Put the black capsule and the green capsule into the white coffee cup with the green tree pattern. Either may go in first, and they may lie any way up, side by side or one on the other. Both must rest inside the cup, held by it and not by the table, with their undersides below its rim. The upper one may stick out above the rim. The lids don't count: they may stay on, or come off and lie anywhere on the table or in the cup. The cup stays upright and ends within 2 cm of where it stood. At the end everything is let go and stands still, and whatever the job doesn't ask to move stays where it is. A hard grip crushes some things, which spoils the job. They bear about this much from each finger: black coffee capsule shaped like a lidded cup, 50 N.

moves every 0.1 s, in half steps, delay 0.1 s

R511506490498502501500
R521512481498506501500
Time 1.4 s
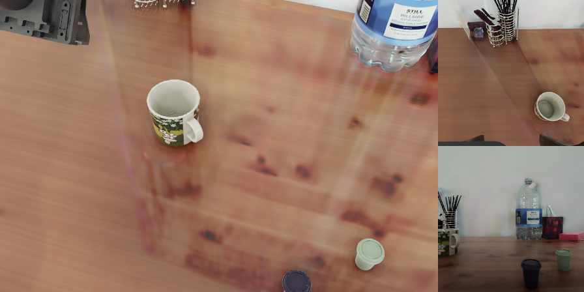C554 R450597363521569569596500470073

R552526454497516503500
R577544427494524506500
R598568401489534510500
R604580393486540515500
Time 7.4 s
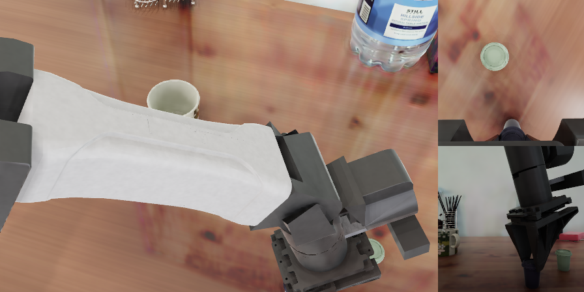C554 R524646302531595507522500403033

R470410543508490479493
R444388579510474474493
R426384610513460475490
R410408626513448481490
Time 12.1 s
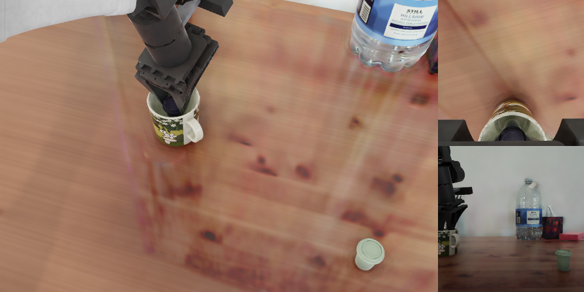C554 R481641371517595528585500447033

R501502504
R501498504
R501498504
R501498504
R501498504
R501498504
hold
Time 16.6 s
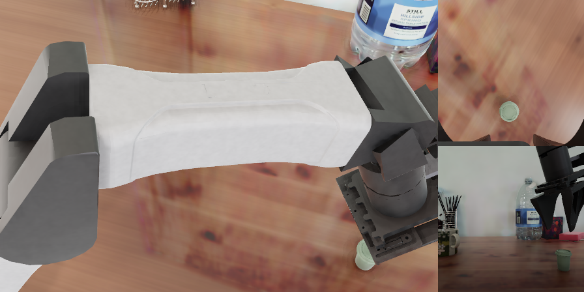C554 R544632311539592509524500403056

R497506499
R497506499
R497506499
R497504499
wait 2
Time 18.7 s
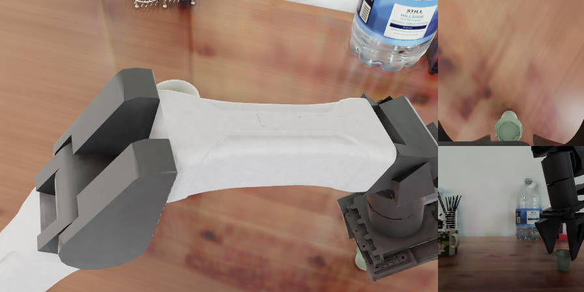C554 R546648311529595507524500403056

R522490510502500493500
R522484510502500493500
R520484508502500493500
R518486509502500493500
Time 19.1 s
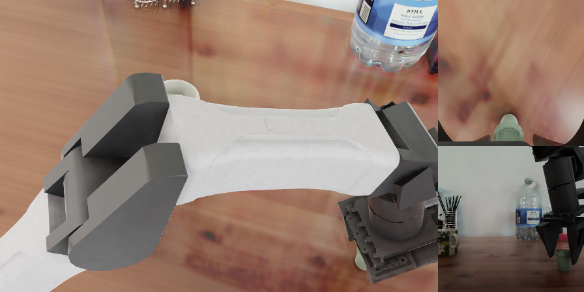C554 R547648312530595507524500403056

R515488508
R515488508
R513488506
R508492506
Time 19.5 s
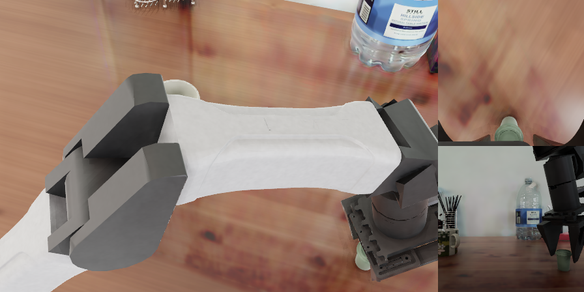C554 R548647312532595507524500403056

R503498503
hold
hold
hold
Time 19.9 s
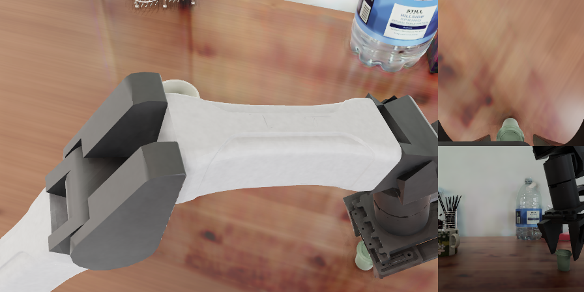C554 R549646313532594508525500403056

hold
R502500499500502500493
R502500499500502500493
R500500500500502500487
R497500499500500500487
R497500499500500500487
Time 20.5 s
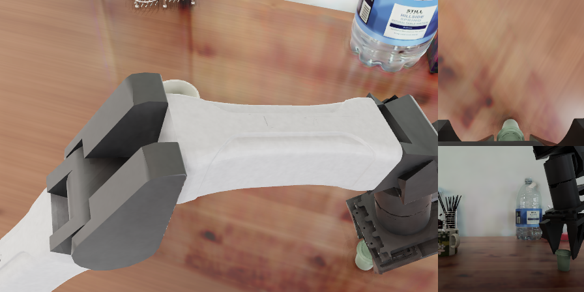C554 R549646313532594508524500403034

R497498499500500500488
R494484500499500498493
R490470501501500496493
R459438515502494493490
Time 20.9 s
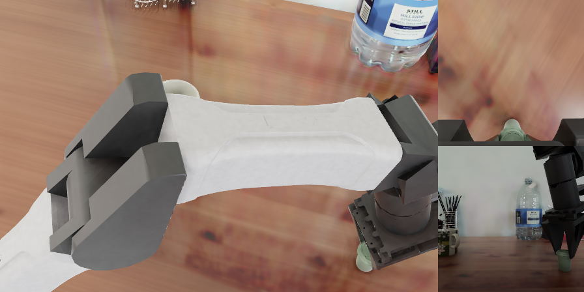C554 R549646313532594508524500403033

R430406531503488491493
R395382559505474488493
R384366582507460483493
R373378594509448482490
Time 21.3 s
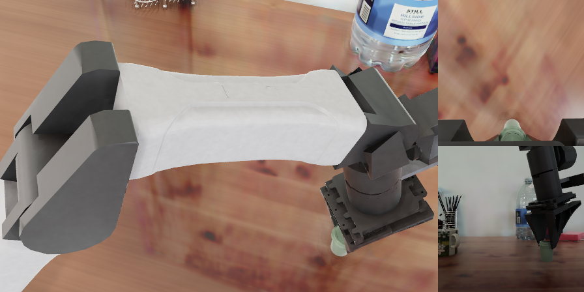C554 R535636320532594511533500406033

R368400598510438484490
R368426598508434487490
R368438599506432487490
R370446605508434487490
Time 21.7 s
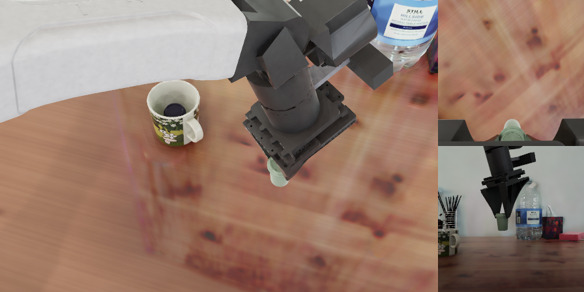C554 R513624338531592525561501421033

R371450607510436486490
R375462608509448489490
R381472608508460491490
R402492595503476497490
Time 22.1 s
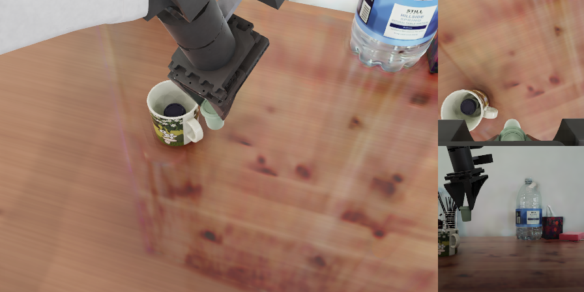C554 R492619358524590537583500444033

R423506580499492498490
R458512552497504499490
R487516532495510497490
R510508511496512495490
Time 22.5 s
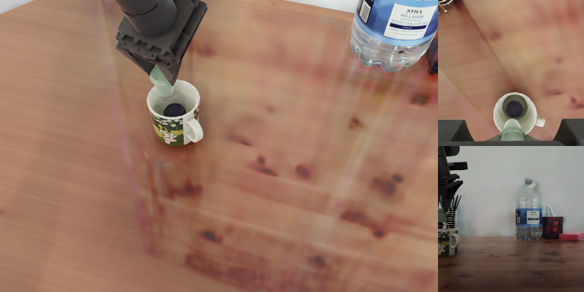C554 R478622370518591538587503451033

R518496503500510494490
R519488500501508491490
R517486501501506491490
R517486501501504491490
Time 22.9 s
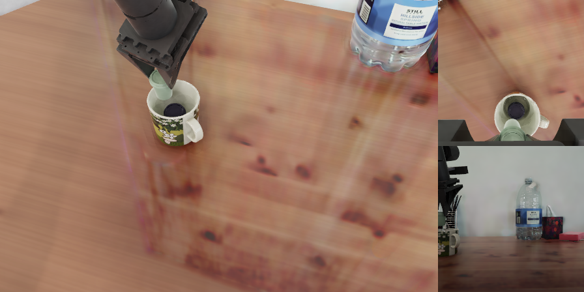C554 R478624370519591536586503449033

R517486501502504493490
R515488501502504493490
R509492501
R504496501
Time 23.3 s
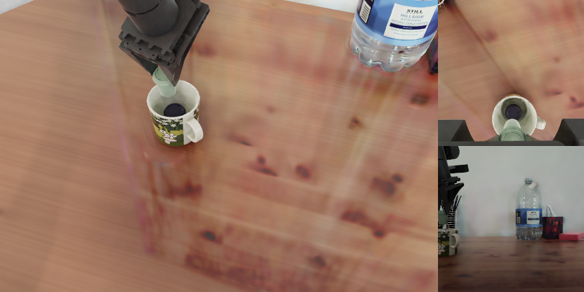C554 R480622370522591536585500447033

R502496499
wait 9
R501508504499498503490
R504518507497498503490
R505538509492498507490
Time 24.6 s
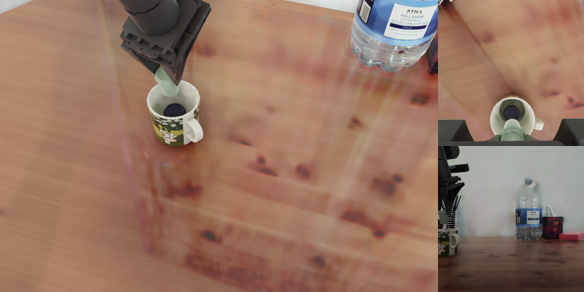C554 R481622370523590537585500447033

R504562507486498509490
R501576502483498512490
R499574496483498512490
R497556497486498509490
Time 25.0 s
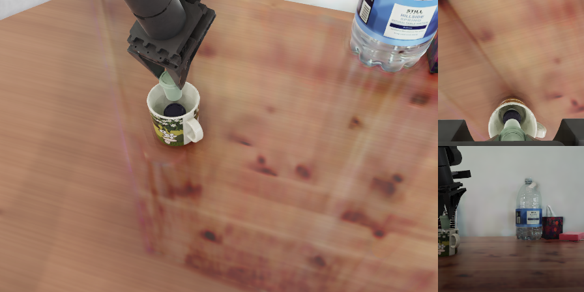C554 R481628372520593532585500447033

R497542497490498508490
R499530496494498506490
R499526496493498504490
R497522499495498504490
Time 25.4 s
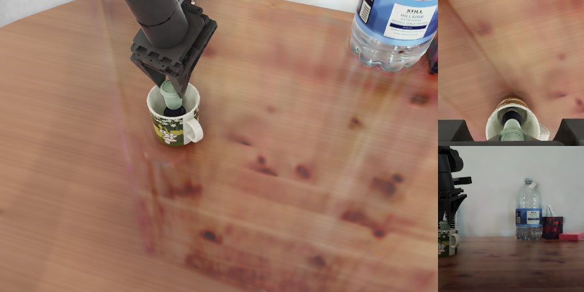C554 R481631372519593530585500447033

R497522497495498504490
R499522498495498504490
R499524496495498504490
R499522496495498504490
R499516498
R499508498
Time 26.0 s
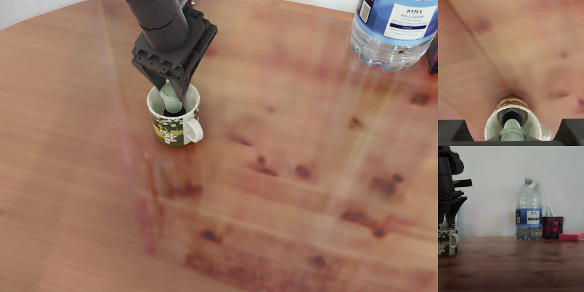C554 R481633371518594528585500447033

hold
hold
hold
R499500498500500500514
